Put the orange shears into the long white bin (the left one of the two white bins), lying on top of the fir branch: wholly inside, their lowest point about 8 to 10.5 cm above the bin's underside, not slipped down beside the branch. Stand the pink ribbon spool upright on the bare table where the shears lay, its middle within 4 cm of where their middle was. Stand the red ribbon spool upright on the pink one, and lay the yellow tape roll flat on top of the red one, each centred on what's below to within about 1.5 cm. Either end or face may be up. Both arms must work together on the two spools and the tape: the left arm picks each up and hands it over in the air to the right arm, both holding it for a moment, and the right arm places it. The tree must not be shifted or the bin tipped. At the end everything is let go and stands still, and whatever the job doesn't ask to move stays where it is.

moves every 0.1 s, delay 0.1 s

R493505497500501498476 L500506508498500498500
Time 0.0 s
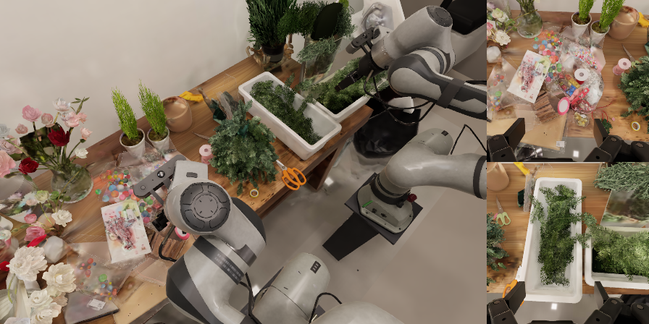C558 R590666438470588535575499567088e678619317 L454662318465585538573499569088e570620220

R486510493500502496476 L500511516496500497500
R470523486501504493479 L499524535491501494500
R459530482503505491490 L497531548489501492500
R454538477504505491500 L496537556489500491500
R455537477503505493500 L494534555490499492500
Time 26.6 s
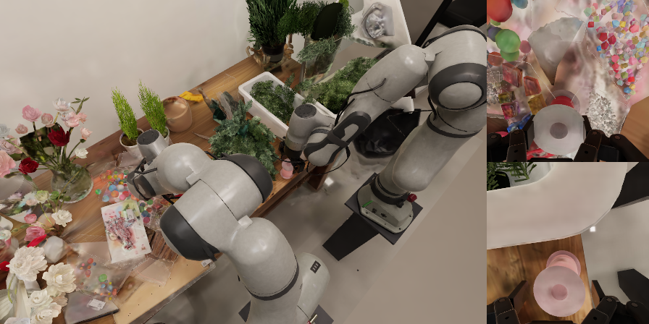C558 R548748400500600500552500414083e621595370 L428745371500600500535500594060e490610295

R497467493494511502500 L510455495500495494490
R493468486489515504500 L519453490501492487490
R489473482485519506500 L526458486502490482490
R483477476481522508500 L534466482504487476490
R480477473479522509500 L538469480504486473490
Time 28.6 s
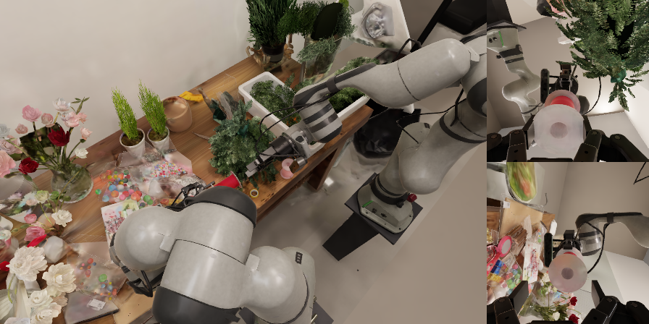C558 R499688355419515443502404472083e633593364 L481689343582490556443476579060e486604273

R498496499 L498497501
L498499501
L498499501
L499499501
L499499501
L499499501
hold
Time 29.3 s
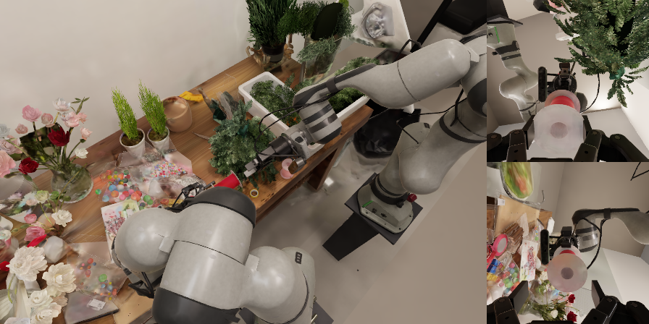C558 R499687355418513444503404473083e632593364 L482689343581488557442476578060e486604273

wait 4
R496499496
R491499491499499500500
R482499484
R476502482
R480502486
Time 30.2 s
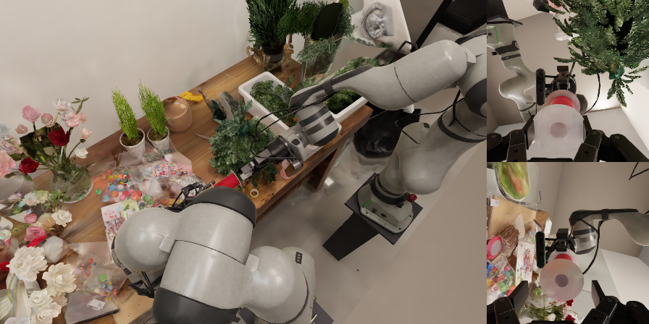C558 R494686351419512443504404474083e630593364 L481688343581488557442476578060e486604273

R488503492
R495502498500501500460
R496502498500500500460
R497501498500500500460
R498501500500500500460
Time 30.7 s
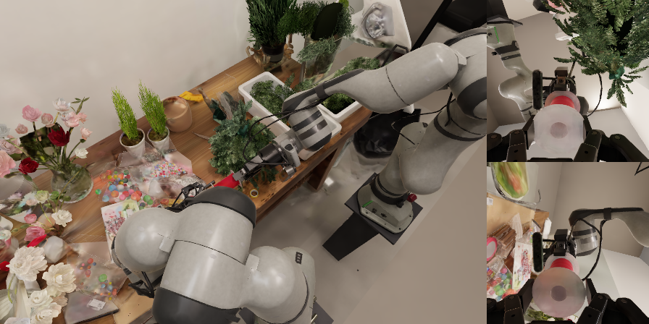C558 R489686347418512443504404474059e626594364 L481688343581487557442476578060e486604273

R499501500500500500460
R499500500500500500460
R499500500500500500460
R499500500500500500460
hold
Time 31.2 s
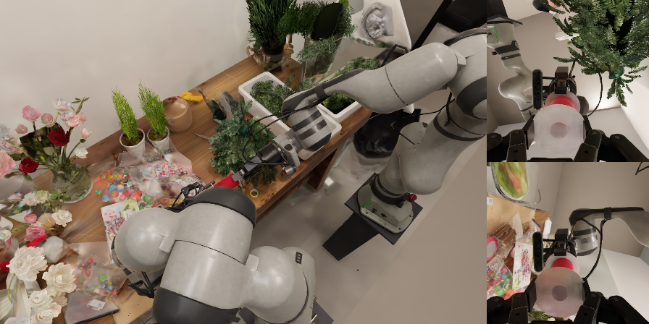C558 R489686347418512443504404474058e625594364 L481688343581487557442476578060e486604273

hold
R499501500 L500501500500501500524
L500501499500501500524
R504501503501499500490 L496502497500501500524
R510501506503499499490 L490503494500500500517
R522505512508495498490 L485511495497499501509
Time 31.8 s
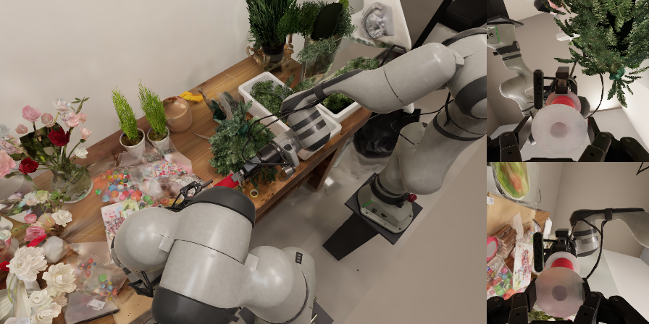C558 R490687348419513443504404473058e626594364 L481689343582488557442476578079e486604273

R530508514513492496490 L485518498494498501500
R534516516519488494490 L495529513489496502500
R535521515523486493490 L504536524486494503500
R538524516525484491490 L513543533483492504478
R540524520526484491490 L516544534481491504478
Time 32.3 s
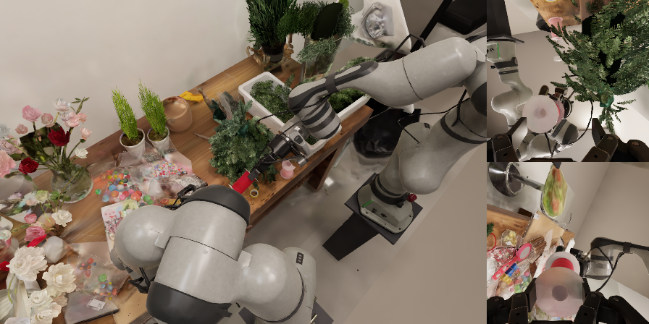C558 R505695355433539437504417444058e635593363 L478703348578502563438488577082e485605275

R543524523526484491490 L515545530479490505482
R543525524526484490490 L514545526479489506490
R544525526526483490490 L514544520478488507500
R543523528526483489490 L514544515478488507500
R543522528526484489490 L513543510477487508500
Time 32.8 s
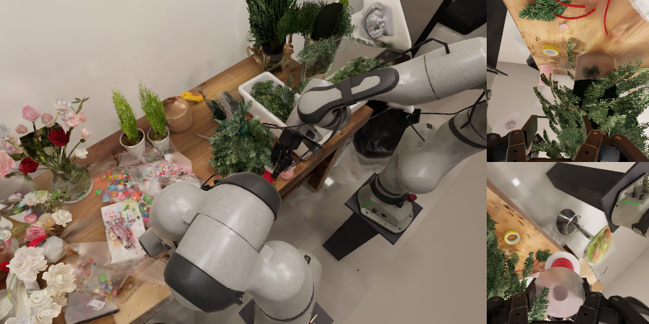C558 R526708367461576449517451414058e643593359 L486728361563536569424509565061e494602280

R542521529526484489490 L511544507476487508500
R539520527525483489490 L513538502477486509500
R538519528525483488490 L514532501479486510500
R532517525523485489490 L518522500482487511500
R528514522521486490490 L522514502484488511500
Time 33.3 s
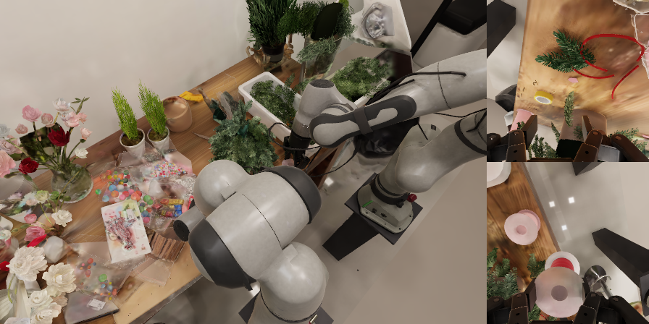C558 R547719382492598485543490410058e648594352 L494749362536574557408516536061e507598285

R520509516515490493490 L524503504488490511500
R513506512510495495490 L527496504490491512500
R506502506504498498490 L524490504493493510500
R504501503 L522489504495494509500
R502500502 L513491504498496505500
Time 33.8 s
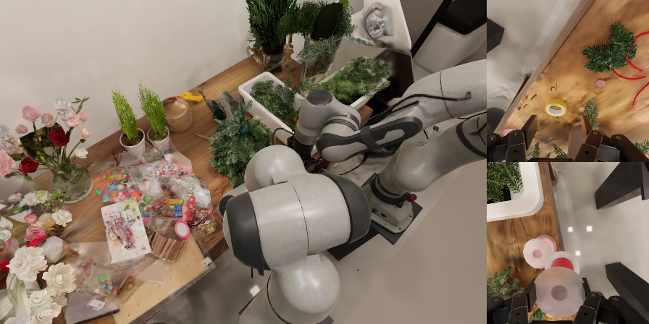C558 R552722386500600499552499414058e648595348 L507747364513587547402503520061e520596285

R502500502 L508493503499498504500
R502500502 L502496502
R502500502 L500497501
R502501501
hold
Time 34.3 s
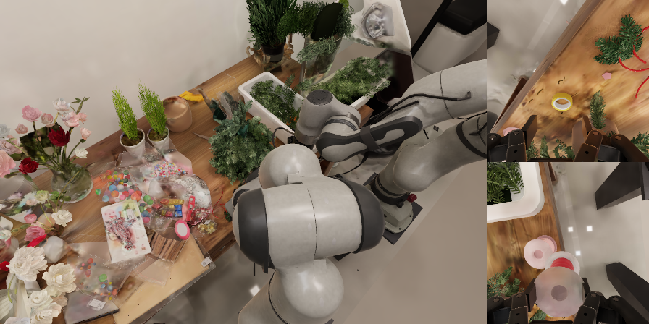C558 R552722386500600499552499414058e648595348 L509746365509588546402500519061e522596284

hold
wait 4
R498501505 L501507504
R497502510 L502513507
R494506522 L503525513
R491508530 L502532517500499500500
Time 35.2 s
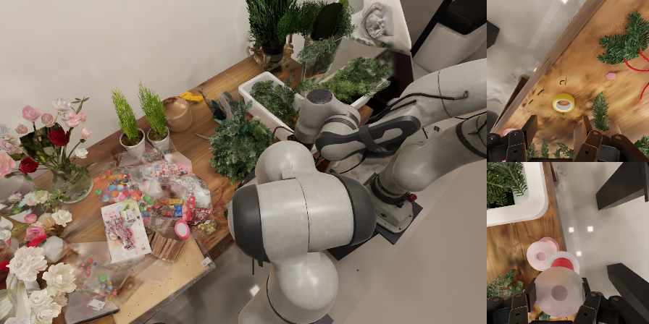C558 R552723389500600500551500414058e646594349 L510749366509588547402500519061e520598288

R491511529501500500490 L502530516
R492511522 L501525514
R496512509 L500514509
R498513504 L501511505
R499510501 L500505502500500500460
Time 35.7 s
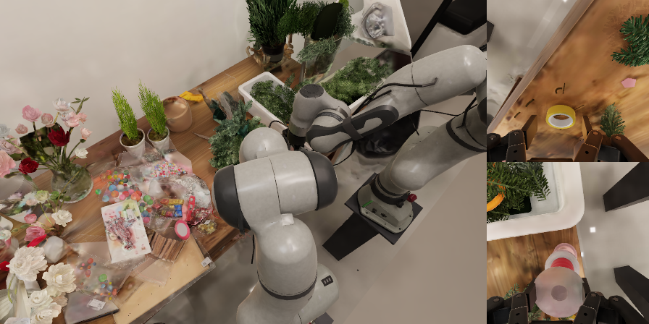C558 R549729400500600500552500414058e637593356 L511761373509588547402501518061e513605302

R499507501 L499501501500500500460
R500503501500500500525 L499500500500500500460
R499503500500500500525 L499500500500500500460
R500503500500500500525 L500500500500500500460
R500502500500500500517 L500500500500500500460
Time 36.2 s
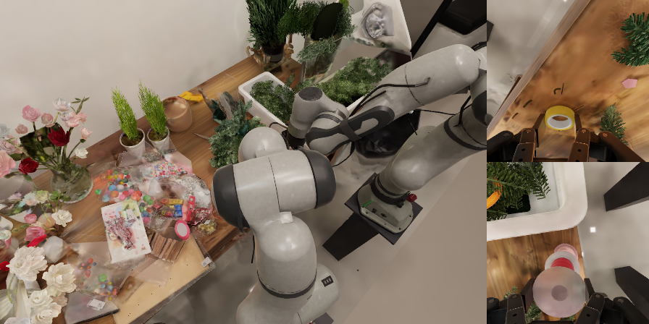C558 R549731400500600500552501414075e635593357 L511761373509588547402501518041e512605303

R500501500500500500508 L500500500500500500460
hold
hold
R499494499 L500494496499500501490
R499488499499501500500 L499487492
R495475494495504502500 L495481484500499500490
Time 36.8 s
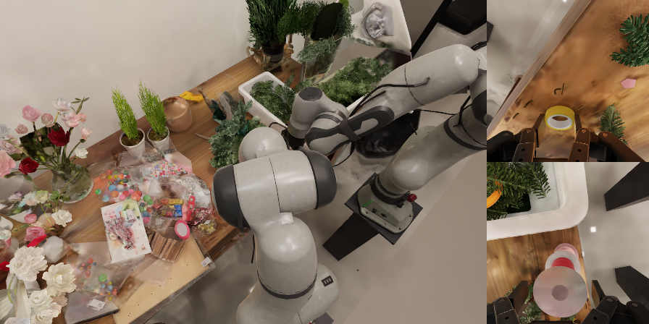C558 R548730400499600501551501414083e635593357 L511760372509588546402500518041e513604301

R491468489493506504500 L490480479502499498490
R483469479488509507500 L484490478505499495490
R479475473484513509500 L482498482508499493490
R472480468479516512480 L480504486511501491490
R469481466478517513480 L478504489514502490490
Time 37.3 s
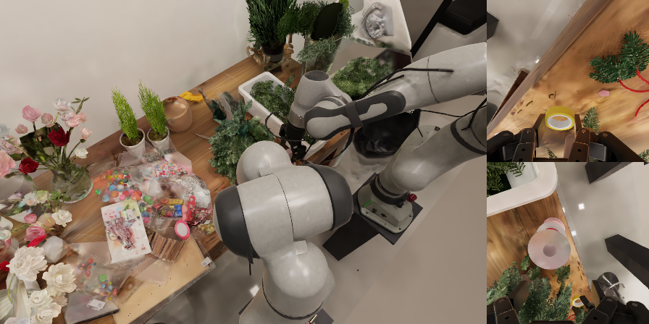C558 R539715390483596479532485407080e643593354 L503754363516582555402507517041e513599289

R468479462477516512483 L480494492517505490490
R468478462477516511494 L484486494518508491490
R467475463475515511500 L490470499520511490490
R466475462475515511500 L492460501522512491490
R465474463474515510500 L495449502523514491490
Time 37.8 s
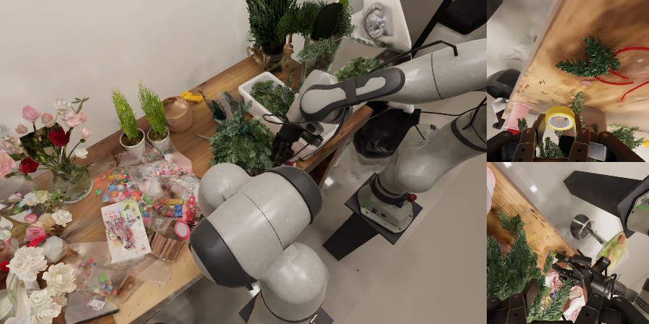C558 R522703371455574451510449414062e643593357 L496743361539553575408515536041e503599283

R465472463474515510500 L497445503523516491490
R464469467474514509500 L497443505524517491490
R463468471474514509500 L495445504524516491490
R460466476474514509500 L494448499525515491490
R460466480474514509500 L491448496525514491490
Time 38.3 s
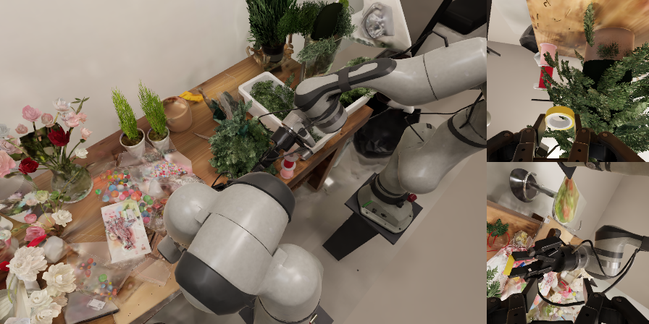C558 R505688356432542439501418443062e640593360 L496716363564515575423508564041e496600279

R463471483478512507500 L487449488525512490490
R465475484482510506500 L486452484525512489490
R476484488488506504500 L482454477525511488490
R484489492493504503500 L479455474525510488490
R494496499497502502500 L477460471522507488490
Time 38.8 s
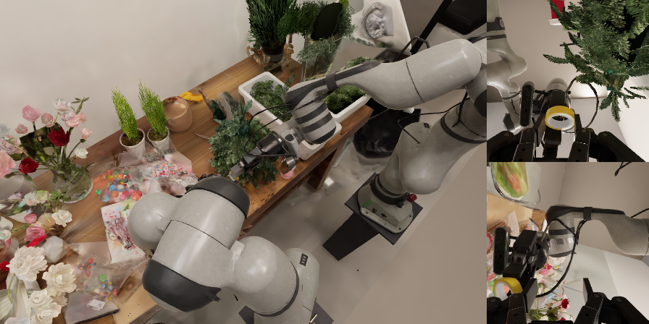C558 R488674347419512443505404474062e633593362 L488688353577466554439486578041e480610281

R499506502 L479456467522507487490
R503516506502501497500 L484462471517506489490
R502510501 L490478483510504495490
R498494499 L497499498503500499490
L498500499
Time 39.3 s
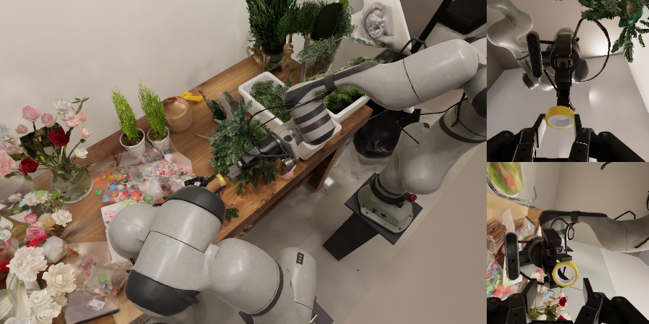C558 R487675348418512444504404473062e632593362 L482674343574445538443477579041e471616280

R501502499 L499502500
hold
hold
hold
hold
